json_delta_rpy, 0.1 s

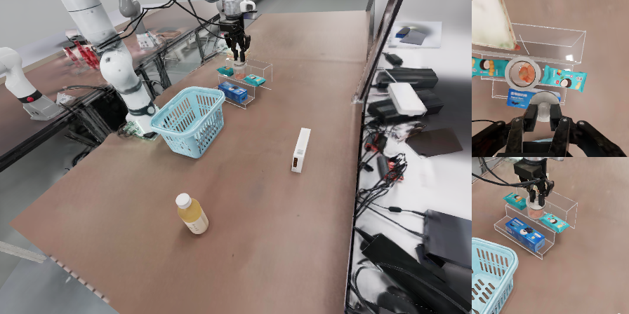R 388 374 236, 0 0 -100, 98 -20 0, 20. Camera 841 -542 642, -36 56 -74, 90 41 -13

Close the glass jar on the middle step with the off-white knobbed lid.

{"arm": {"position": {"x": -8.9, "y": 2.7, "z": 3.9}, "rotation": {"roll": -0.1, "pitch": 0.1, "yaw": 4.3}, "grip": 0.01}}
